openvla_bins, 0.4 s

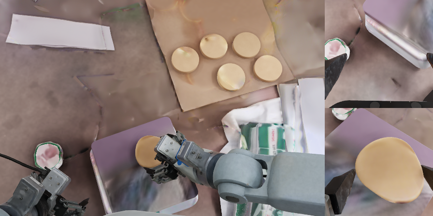R -22 113 1044, -57 -6 82, 47 -84 26, 86. L -213 183 973, 27 -11 96, 82 54 -17, 101. Camera 1192, 0 -30 -96

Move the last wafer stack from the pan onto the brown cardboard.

151 92 142 127 133 144 171 128 128 128 128 128 128 255
